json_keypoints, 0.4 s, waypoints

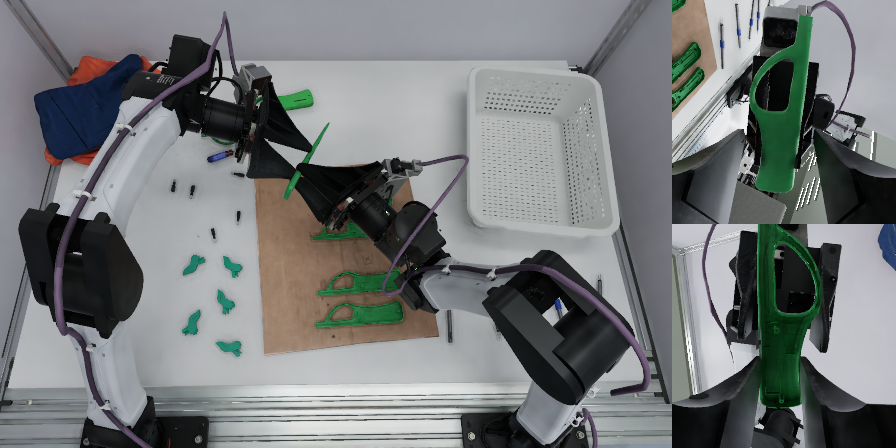R 360 43 236, 71 69 14, -12 31 -94, 32. L 390 58 235, -5 -93 -36, 19 -36 91, 53. Camera 10 10 870, 39 -2 -92, -1 -100 1
{"right": {"points": [275.2, -40.4, 219.3, 363.4, 34.4, 260.5, 357.2, 50.6, 211.7]}, "left": {"points": [396.9, 170.0, 278.4, 397.3, 44.9, 268.8, 383.5, 71.4, 202.0]}}

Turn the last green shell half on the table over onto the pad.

{"right": {"points": [252.4, -76.2, 215.2, 340.3, 6.7, 229.4, 340.4, 3.7, 189.1]}, "left": {"points": [359.8, 258.0, 296.6, 393.0, 141.7, 263.1, 381.5, 179.4, 201.2]}}
